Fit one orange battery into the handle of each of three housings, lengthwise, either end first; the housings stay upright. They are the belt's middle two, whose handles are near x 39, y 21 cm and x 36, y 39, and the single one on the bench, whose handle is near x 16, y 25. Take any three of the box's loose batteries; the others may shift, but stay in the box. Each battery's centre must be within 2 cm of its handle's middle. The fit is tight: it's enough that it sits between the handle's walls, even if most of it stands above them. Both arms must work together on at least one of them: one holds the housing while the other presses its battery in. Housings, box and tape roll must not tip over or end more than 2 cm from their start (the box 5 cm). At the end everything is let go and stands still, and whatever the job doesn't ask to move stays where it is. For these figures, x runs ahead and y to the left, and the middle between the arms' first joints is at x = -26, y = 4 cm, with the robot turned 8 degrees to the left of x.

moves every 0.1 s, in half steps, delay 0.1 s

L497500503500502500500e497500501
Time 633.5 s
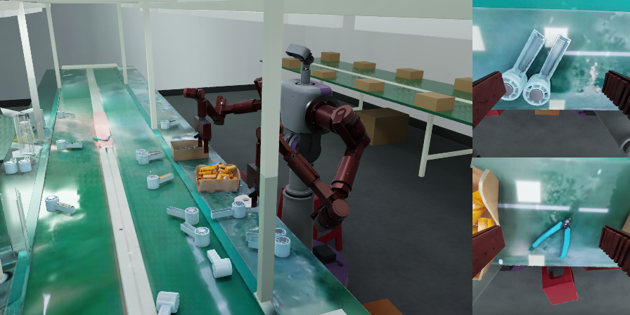C521 R456691782500600503463498593092e476664853 L523688592498600500463500593092e584670558

R502504494 L488502517502510501500e490500505
R502502494 L476506532506518502500e480502510
R501502496 L464508546508528501500e469502514
L455510560510536502500e456500520
L447510575512540502500e448500526
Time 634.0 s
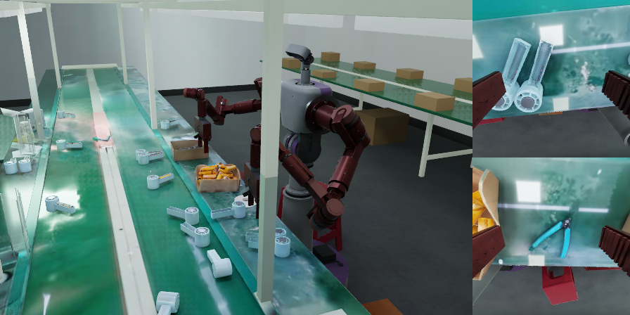C521 R456691782500600503463498593092e476664853 L517689598498600504477496597092e578670560

L445510588512546502500e442498532
L440508600513552505500e436496536
L439506610514556507500e432492541
L441506617514558507500e428488546
L442506624512560507500e426484552
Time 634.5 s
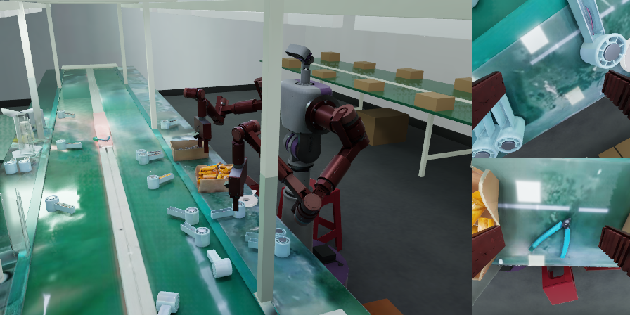C521 R456691782500600503463498593092e476664853 L503692620500599516519485597092e564670568

L446504631512562509500e424480557
L451500635513564511500e427478561
L457500637512564513500e430474564
L462500635510562512500e433470567
L467500633508560513500e437468569
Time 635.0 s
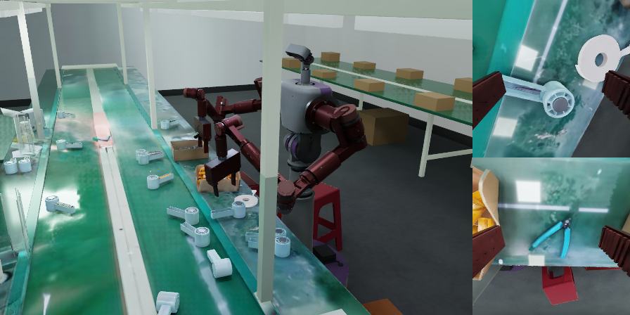C521 R456691782500600503463498593092e476664853 L489694654505596526571478567092e545664584

L474500631508558513500e442466571
L479502622508556513500e449466569
L482502615507552515500e456466567
L487502606505550515500e462466565
L490502597503546514500e467466562
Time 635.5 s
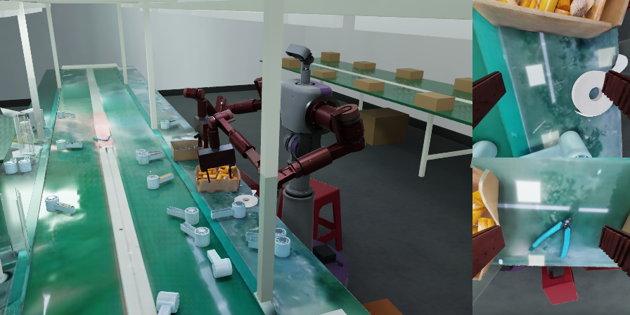C521 R456691782500600503463498593092e476664853 L482695687509595529597486518092e530656603

L492502586502540513500e473468558
L494502575502534513500e480472550
L496502563502530511500e485478541
L497502550501524509500e488482534
L498502535502518507500e491486524
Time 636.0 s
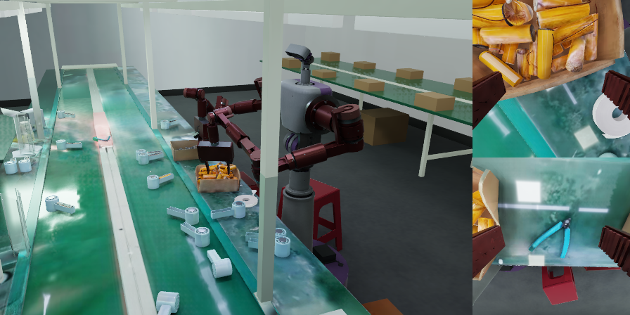C521 R456691782500600503463498593092e476664853 L479697710508596528598497480092e523648617

L501500522501512504500e495492513
L501500509e498496506
L501498504
hold
hold
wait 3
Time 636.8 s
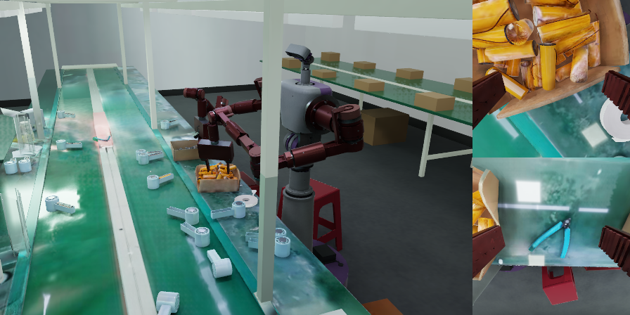C521 R456691782500600503463498593092e476664853 L479697713508596527597500474092e522646621

L498510506502500501460
L497518509503500499460
L498522510503500499460
L498526510503500499473
L500516506503500499491e498490495
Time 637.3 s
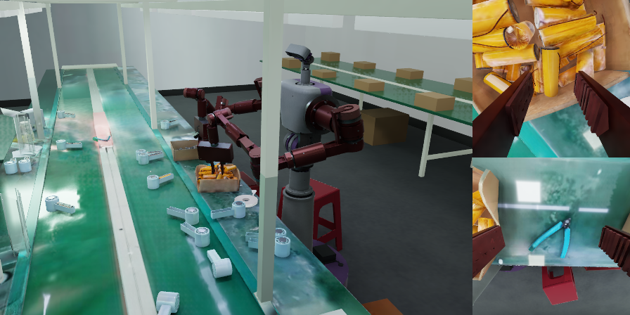C521 R456691782500600503463498593092e476664853 L478700715508595529596500474035e522647621

L500516506e497486490
L499524504
L499518504
L501518504
L501522504
